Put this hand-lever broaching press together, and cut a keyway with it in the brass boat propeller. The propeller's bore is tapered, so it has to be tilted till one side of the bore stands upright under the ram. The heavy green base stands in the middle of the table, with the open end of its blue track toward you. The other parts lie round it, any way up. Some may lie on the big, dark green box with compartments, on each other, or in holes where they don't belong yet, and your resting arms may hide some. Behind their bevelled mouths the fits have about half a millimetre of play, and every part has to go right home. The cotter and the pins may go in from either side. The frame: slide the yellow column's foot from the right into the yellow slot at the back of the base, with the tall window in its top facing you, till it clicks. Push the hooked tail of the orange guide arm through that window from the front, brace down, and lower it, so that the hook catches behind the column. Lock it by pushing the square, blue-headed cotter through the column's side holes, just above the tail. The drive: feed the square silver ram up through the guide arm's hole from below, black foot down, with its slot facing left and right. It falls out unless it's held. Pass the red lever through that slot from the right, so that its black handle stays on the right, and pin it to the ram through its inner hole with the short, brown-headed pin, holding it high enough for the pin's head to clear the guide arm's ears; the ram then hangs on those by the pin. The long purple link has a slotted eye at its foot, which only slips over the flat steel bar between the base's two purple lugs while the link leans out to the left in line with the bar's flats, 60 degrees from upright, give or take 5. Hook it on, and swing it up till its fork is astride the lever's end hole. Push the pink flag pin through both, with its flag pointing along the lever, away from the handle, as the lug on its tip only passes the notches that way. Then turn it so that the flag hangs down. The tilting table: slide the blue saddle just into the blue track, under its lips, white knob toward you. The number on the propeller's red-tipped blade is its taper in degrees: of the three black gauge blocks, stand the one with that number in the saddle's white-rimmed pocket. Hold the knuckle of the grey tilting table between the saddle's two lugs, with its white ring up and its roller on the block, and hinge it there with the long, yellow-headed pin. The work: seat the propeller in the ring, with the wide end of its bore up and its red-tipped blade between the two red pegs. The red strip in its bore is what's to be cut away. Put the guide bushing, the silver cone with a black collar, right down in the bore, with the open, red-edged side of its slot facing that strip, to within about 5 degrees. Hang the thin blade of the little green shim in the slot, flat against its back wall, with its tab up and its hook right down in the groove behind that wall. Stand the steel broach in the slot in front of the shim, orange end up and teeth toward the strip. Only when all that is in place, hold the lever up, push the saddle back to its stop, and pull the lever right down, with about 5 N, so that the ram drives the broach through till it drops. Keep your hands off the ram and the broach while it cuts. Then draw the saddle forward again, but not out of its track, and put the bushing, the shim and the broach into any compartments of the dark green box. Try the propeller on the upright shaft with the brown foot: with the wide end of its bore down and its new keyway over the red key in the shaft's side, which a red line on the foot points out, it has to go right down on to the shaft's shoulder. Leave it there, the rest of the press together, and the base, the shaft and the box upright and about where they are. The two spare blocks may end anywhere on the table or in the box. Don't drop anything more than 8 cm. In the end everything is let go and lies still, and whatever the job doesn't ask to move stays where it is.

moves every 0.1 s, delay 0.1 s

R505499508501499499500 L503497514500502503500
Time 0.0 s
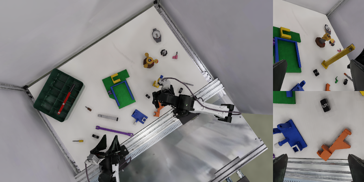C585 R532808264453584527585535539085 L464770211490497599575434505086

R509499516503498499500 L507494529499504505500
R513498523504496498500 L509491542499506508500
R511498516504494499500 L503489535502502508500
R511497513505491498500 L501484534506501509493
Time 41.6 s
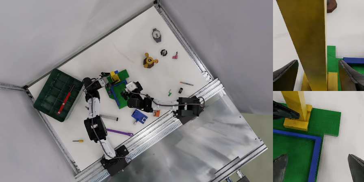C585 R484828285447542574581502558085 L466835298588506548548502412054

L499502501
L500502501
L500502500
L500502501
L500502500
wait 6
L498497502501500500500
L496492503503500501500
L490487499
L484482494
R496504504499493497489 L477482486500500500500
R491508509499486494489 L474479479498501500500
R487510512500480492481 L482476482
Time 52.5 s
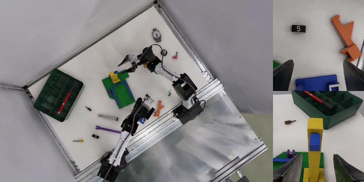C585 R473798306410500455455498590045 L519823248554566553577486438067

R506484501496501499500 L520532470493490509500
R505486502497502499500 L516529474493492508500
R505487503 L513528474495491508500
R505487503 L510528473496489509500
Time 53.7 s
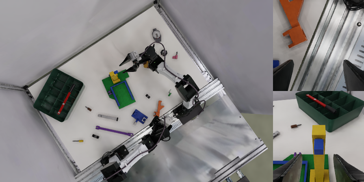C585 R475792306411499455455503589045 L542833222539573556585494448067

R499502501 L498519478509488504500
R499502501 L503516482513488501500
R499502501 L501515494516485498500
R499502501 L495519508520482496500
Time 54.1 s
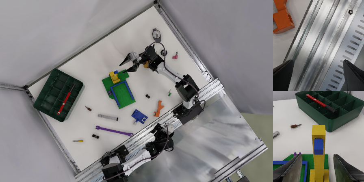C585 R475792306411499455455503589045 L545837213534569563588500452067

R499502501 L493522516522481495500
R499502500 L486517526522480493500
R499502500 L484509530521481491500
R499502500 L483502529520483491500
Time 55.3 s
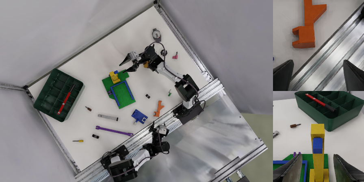C585 R475793306410499456456504590045 L540844223521539589598497478067

L482504508506492501500
L484504506505493501500
L485504505504495502500
L485505503503495503500
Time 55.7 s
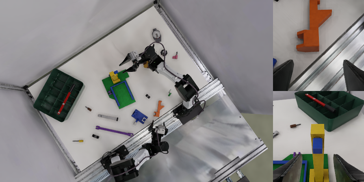C585 R475793306410499456456503590045 L539843225519535592598495482067

L484507503502496504500
L484507503502496504500
L486507502502496504500
L491504501501497503500
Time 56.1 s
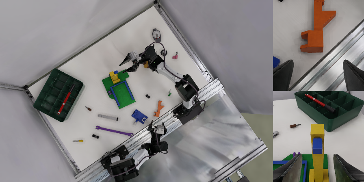C585 R475793306410499456456503590045 L537844225516534593599496484067

L497500501
hold
hold
hold
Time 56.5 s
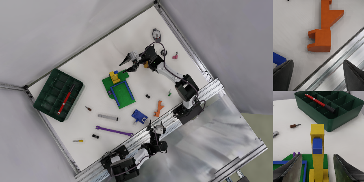C585 R475793306410499456456503590045 L535845226513534593599498486067

hold
hold
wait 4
L502499499
L502498500
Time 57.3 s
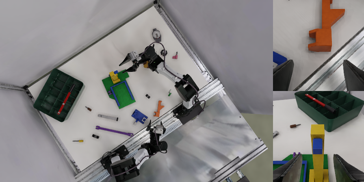C585 R475793306410499456455503589045 L535845226513534593599499486067

L502498500
L503498500
L503498500
L503498500
L502498500
L502499500
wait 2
R497505499
R493510498499500499500
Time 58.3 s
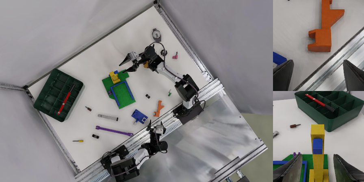C585 R475793306410499455455503589045 L535845226513534593599499486067

R487514495
R484515493
R484512492
R488506495
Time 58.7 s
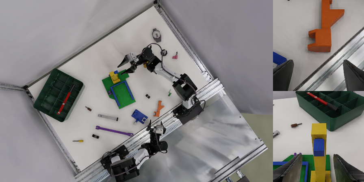C585 R471797304411500454454505589045 L535845226513534593599499486067

R490502498
R492501500
R491502499501501502500
R493502499
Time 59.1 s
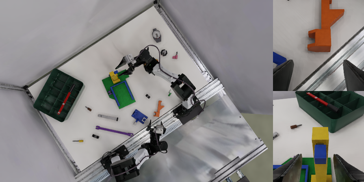C585 R468798302411499455455504589045 L535845226513534593599499486067

R493502498
R493500498
R493498498501501501500
R494499499
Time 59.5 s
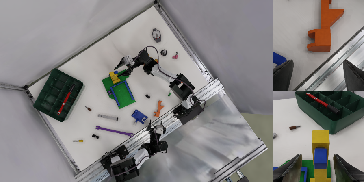C585 R466798301411499454454503589045 L535845226513534593599499486067

R496500501
R498502502
R499502503
R500502502
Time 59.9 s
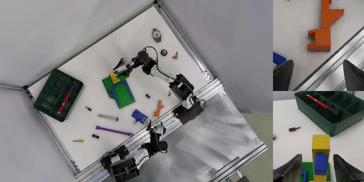C585 R465798300411499454454502589045 L535845226513534593599499486067

R500502502
R500502502
R500502502
hold
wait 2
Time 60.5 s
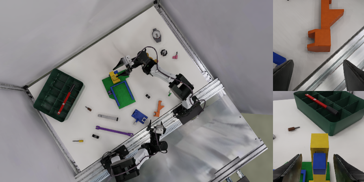C585 R465798301411499455455502589045 L535845226513534593599499486067

hold
R501499500500500500460
R501499500500500500460
R501499500500500500466
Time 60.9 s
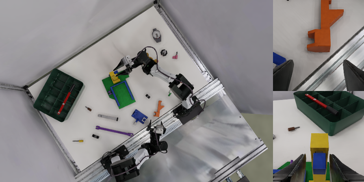C585 R465798301411499455455502589025 L535845226513534593599499486067

R501500500500500500485
R501500500500500500485
R501500500500500500485
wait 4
R502500501503502502490
R504500502507503503490
R506500504503502501490
R508500505498500499490
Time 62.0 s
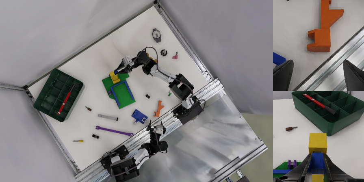C585 R465799301410499456456499590016 L535845226513534593599499486067

R509500504492498496490
R510500503489496495490
R508500502493498497490
R506500500499500499490
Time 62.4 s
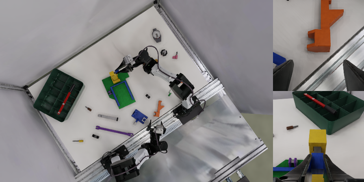C585 R467799303411498455455502589016 L535845226513534593599499486067

R504500500505503502490
R505500500508504503490
R507500501503503501490
R507500502497501499490
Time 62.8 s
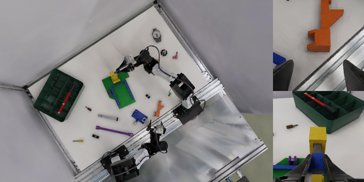C585 R468799303411498455455499589016 L535845226513534593599499486067

R507500504492498496490
R507500502489496495490
R507500502494498497490
R505500501500501500490
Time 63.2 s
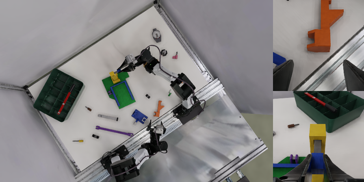C585 R470799304411498455455502589016 L535845226513534593599499486067

R504500500505503502490
R505500500508504503490
R507500501503503501490
R507500502497501499490
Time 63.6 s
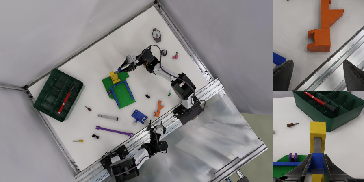C585 R471799304411498455455499589016 L535845226513534593599499486067

R507500504492499496490
R507500503489496495490
R507500502494498497490
R505500501500500499490
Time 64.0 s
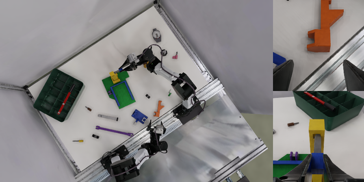C585 R472799305411498455455502589016 L535845226513534593599499486067

R505500499505502502490
R505499497508503503490
R507499497503501501490
R507494498499499500490
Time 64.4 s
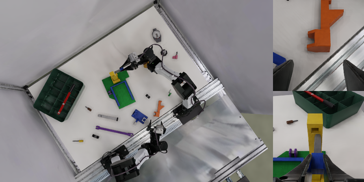C585 R473800306410499456456501590016 L535845226513534593599499486067

R506491500494497498490
R507491500491495497490
R507491500495497499490
R506492500501500501490
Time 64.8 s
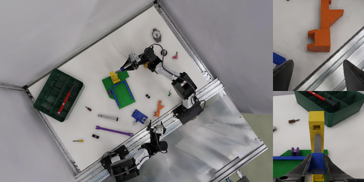C585 R475800307411499455455504589016 L535845226513534593599499486067

R504496498
R503497497
R503497495
R503497495
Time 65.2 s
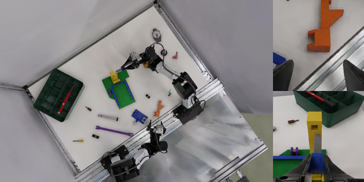C585 R475799308410498456456503590016 L535845226513534593599499486067

R503497495
R503497495
R503496496
R502495497
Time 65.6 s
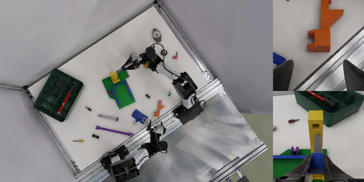C585 R476800307410499456456503590016 L535845226513534593599499486067

R501496498
hold
R499503499
R499504500
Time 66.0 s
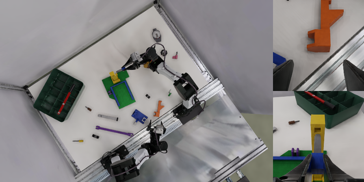C585 R476798307410498456456501590016 L535845226513534593599499486067

R499503500
R499503500
R499502500
R499502500
R499502500
R499502500
R499502500
R499502500
R499502500
R499502500
R499502500
R499502500
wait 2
R500502501
L506496501500501498500
L513492502500502496500
L514498510501503497500
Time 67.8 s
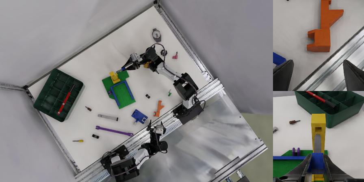C585 R476798306411499455455502589016 L535845226514534593599498486067

L513505516501503498500
L507510515
L501519515500501503500
L500519512499501503500
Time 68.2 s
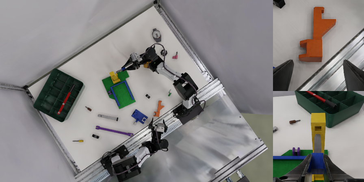C585 R476799306411499455455502589016 L538844229516532593599494485067

L500518511500501503500
L499515509500501503500
L499513507500501503500
L499512506
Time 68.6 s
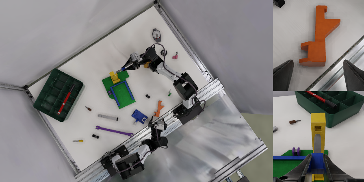C585 R476799306411499455455502589016 L538847232515532593599495485067

L497514506499500503500
L496516506499500504500
L495517506499500504500
L496515505499500504500
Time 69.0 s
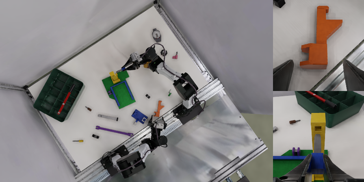C585 R476799306411499455455502589016 L538849233515532594599496486067

L497512504499501503500
L498510502499501503500
L499509502499501503500
L498509501499501503500
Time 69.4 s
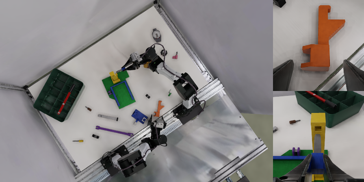C585 R476799306411499455455502589016 L537850234514532594599496486067

L498509501499501503500
L498508501499501503500
L499505500
L499502500
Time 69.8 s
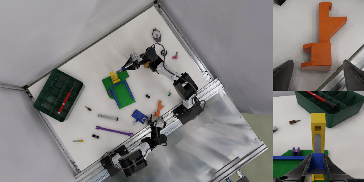C585 R476799306411499455455502589016 L537852235514533593599499485067

hold
hold
L499501500500499500460
L499501500500499500460
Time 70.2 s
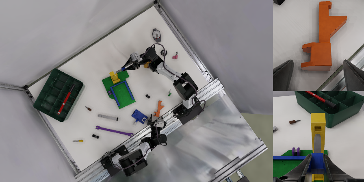C585 R476798306411499455455502589016 L537852235514533593599499485063

L499501500500499500460
L499501500500500500463
L499501500500499500463
L499501500500499500462
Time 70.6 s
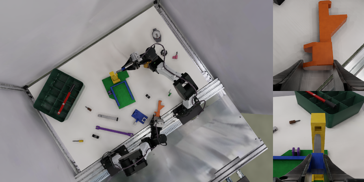C585 R476798306411499455455502589016 L537852235514533593599499485038

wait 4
L497497500
L494495501501497501490
L494483501501497502490
L494472501501498502490
L490464506503497506490
L487458512505497509490
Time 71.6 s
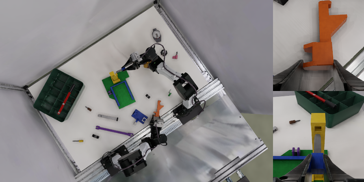C585 R476798306411499455455502589016 L536851235513534593599501486038

L480461521507495516490
L472467524508494523490
L468469525508494527490
L467467524507494529490
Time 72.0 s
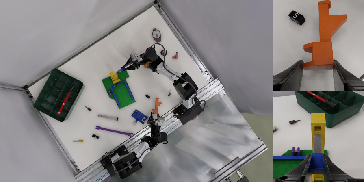C585 R476798306411499455455502589016 L531843240505530595599514491038

L467464523507494529490
L467461522506493529490
L466460520505493529490
L466459519504492529490
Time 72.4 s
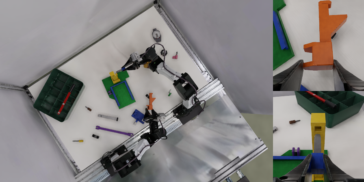C585 R476798306411499455455502589016 L521838248491526596592540497038

L465458517503492529490
L465458515502491529490
L464458513501491529490
L465457511500490529490
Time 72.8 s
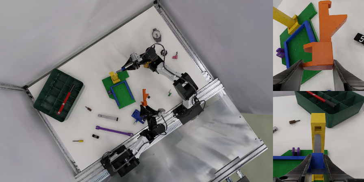C585 R476798306411499455455502589016 L511831254478520595577563505038

L464457510498490528490
L465456509497490528490
L465455507496489527490
L465456505495489527490
